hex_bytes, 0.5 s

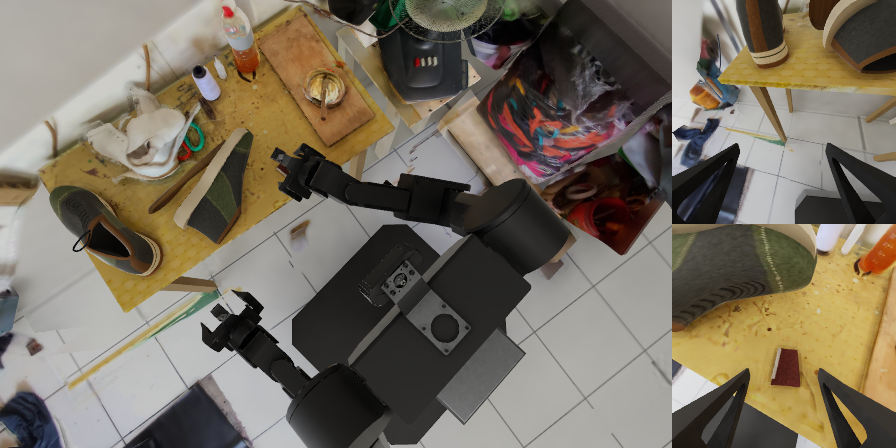R -114 1059 313, -56 75 36, 46 -8 89, 79. L -278 1085 -28, -68 54 49, 65 14 75, 99. Base. Camera 1106, 0 99 16, 100 0 0

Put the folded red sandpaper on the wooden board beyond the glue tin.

7B184B8A080F76690A37C80080080080080080001A800800800
